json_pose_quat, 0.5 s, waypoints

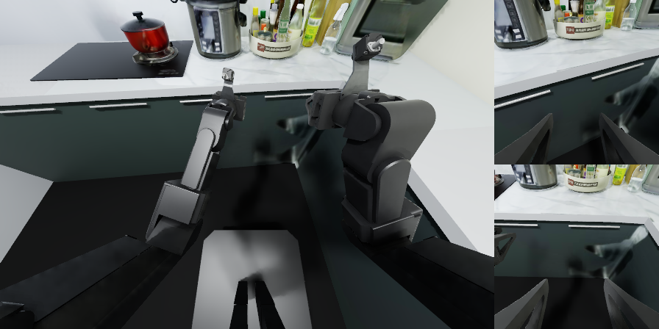R 516 -152 178, 89 10 -44, 12 -99 2, 59. L 669 62 84, 93 -26 -25, -28 -96 -4, 49. Base. Camera 220 27 391, 50 0 -87, 0 -100 0
{"right": {"position": [0.516, -0.152, 0.178], "rotation": [0.024, -0.847, -0.056, -0.528], "gripper": 0.059}, "left": {"position": [0.669, 0.062, 0.084], "rotation": [0.072, 0.781, -0.124, 0.607], "gripper": 0.049}, "base": [0.000, 0.000, 0.000]}

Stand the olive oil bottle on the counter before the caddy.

{"right": {"position": [0.511, -0.148, 0.192], "rotation": [0.027, -0.846, -0.055, -0.529]}, "left": {"position": [0.672, 0.057, 0.091], "rotation": [0.075, 0.779, -0.131, 0.608]}}
